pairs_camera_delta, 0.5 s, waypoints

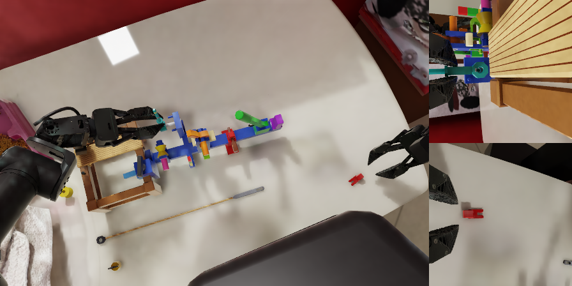R 454 70 896, -41 49 77, -57 -79 21, 31. L -138 -56 812, 86 -15 49, -27 -94 19, 15. Camera 942, 0 -24 -97

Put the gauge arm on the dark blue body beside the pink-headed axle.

R: position x=+0 y=+0 z=+0 grip=+1 | L: position x=+1 y=+0 z=+1 rotation rx=+0.1 ry=+0.2 rz=-0.3 grip=-15
